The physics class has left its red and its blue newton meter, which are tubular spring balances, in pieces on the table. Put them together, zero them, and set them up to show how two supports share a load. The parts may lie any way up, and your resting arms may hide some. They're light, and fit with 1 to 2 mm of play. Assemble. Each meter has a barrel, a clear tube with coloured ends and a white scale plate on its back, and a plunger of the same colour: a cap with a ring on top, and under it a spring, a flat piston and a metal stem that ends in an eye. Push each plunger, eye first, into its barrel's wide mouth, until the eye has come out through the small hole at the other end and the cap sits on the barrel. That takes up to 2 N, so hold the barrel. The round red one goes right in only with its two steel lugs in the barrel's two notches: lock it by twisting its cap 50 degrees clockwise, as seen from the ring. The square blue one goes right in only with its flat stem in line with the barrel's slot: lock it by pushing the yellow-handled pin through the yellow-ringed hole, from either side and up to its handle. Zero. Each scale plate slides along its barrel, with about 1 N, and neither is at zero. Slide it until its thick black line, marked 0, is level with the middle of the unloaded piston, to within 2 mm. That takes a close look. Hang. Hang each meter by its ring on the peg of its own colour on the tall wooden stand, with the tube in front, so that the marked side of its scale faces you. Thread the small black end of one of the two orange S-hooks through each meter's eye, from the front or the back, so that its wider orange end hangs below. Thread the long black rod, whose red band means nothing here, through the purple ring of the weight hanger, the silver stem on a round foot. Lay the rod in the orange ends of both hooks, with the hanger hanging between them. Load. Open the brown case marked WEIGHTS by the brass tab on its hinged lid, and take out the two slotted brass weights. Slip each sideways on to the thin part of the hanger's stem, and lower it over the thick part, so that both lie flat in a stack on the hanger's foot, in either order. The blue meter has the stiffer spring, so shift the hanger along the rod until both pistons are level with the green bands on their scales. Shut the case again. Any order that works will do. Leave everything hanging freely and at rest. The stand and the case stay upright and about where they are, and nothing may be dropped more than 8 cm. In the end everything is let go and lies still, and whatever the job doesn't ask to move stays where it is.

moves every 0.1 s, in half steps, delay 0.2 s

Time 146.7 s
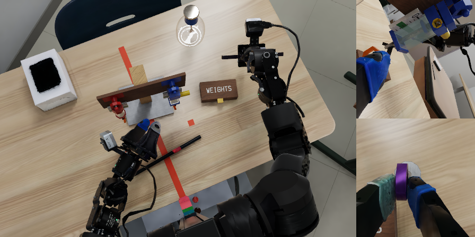C577 R546746357498587549600499507006e563701278 L481723300547493588542414471069e448707205

R474502437
R473510435500502500495
R469510433
R469510433499502502495
R467512432
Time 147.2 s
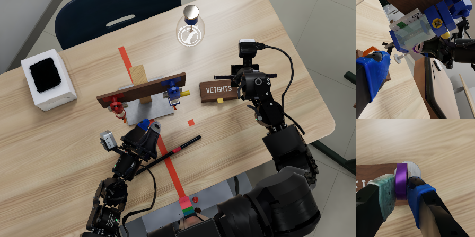C577 R541745342499587550600499504006e567706266 L481723300547493588542414471069e448707205

R466512430499502502495e483522442
R468512430e475524434
R468512430500504504495
R473510435
R470510431499502502495
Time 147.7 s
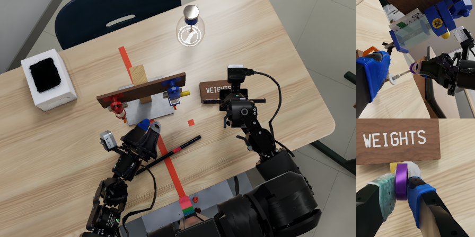C577 R534748325500586550600499502006e564710253 L481723300547493588542414471069e448707205

R466512431499500502495e465508429
R467510432501502503495e453506421
R465514427497504505495
R471510434
R469510433499502502495e473486435
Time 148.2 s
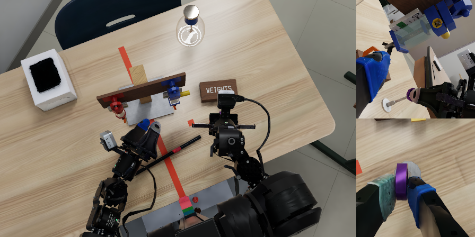C577 R527751309501586551600500499006e558712237 L481723300547493588542414471069e448707205

R466510434e467482432
R469512437498504504495
R481506465
R487510472
R489512475
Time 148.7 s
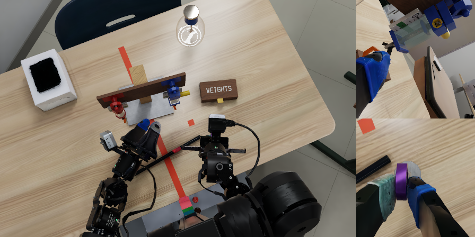C577 R521753294502586551600500496006e554708223 L481723300547493588542414471069e448707205

R488518468
R489514475
R493516486
R496518494
R500518496e489498495
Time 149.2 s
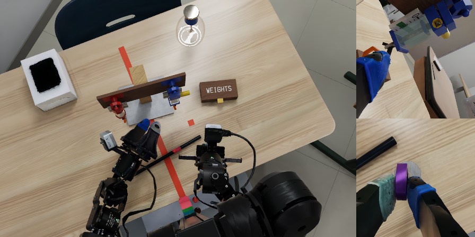C577 R519755289502586552600501496006e553706219 L481723300547493588542414471069e448707205

R499518497e489498495
R501518498
R501518498
R502510501
R500504500
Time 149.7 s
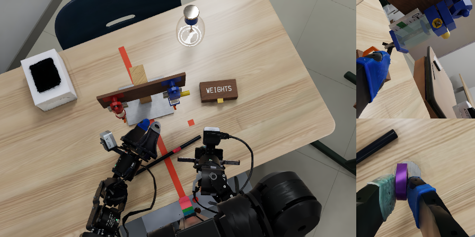C577 R518759288502586551600501496006e552706218 L481723300547493588542414471069e448707205

hold
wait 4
R502502501505502498495
R501502498512502497495
R501502494513502495495
R501506489511500496495
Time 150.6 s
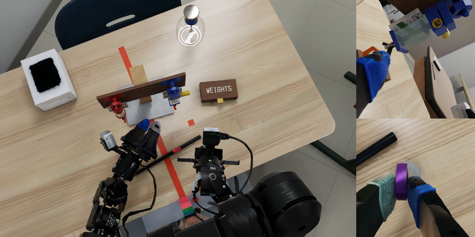C577 R519760289502584554600500496006e551706218 L481723300547493588542414471069e448707205

R496504494512500497495
R498504495513502495495
R497504492506500496495
R497504492
R498502495
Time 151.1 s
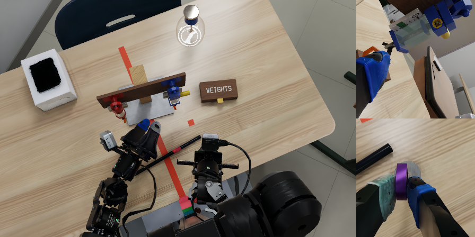C577 R519760289506576564600497494006e550704215 L481723300547493588542414471069e448707205

R498500495
R498500495
R500500496
R501500498
hold
hold
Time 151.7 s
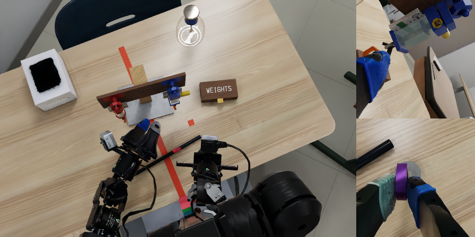C577 R519760288506577564600497494006e550704215 L481723300547493588542414471069e448707205

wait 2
R500500500500502500518
R500500500500502500518
R498500499500500500513
R498500499
R498502499
hold
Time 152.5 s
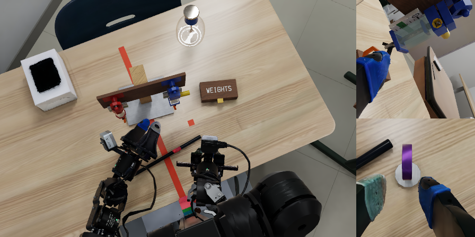C577 R519760288507576564600496494023e550704215 L481723300547493588542414471069e448707205

hold
R498492495494498504500
R499482488486494507500
R500468480477492511500
R501464474474492514500
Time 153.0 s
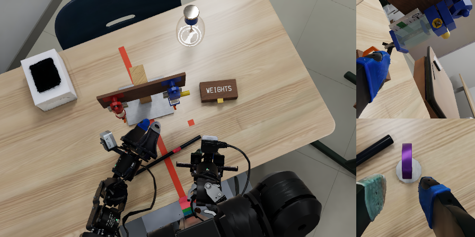C577 R519760287505579561600498494023e551703215 L481723300547493588542414471069e448707205

R512460508495494511500
R525462542517494506500
R532482565529494500483
R533500572532494497483
R528508555524496496493
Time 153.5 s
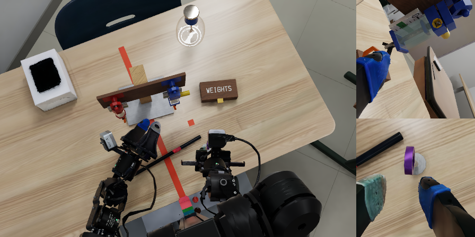C577 R520752288494582557600507501018e557703215 L481723300547493588542414471069e448707205

R528514555523498497500
R526522563527496499500
R531522558524496496500
R530530555521496497500
R527536556522496499500e513518543
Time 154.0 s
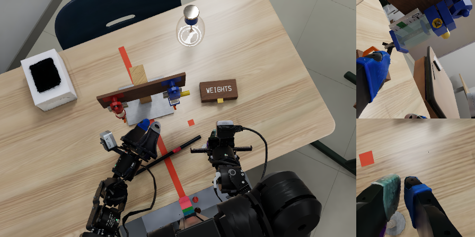C577 R526755303492566575600504507002e560705221 L481723300547493588542414471069e448707205

R530538555521498498500e513518548
R522526539512498497500
R512524527512500499500
R508524526514500498500
R510528522511500496500
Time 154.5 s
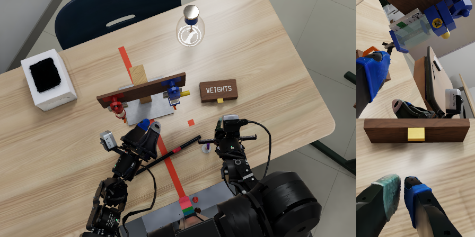C577 R530762312489555583599503511002e561708228 L481723300547493588542414471069e448707205

R507522519509500500500
R506518516507502499500e502508525
R511528505502502496500e505506522
R501516507505498498500
R502508514507500499500
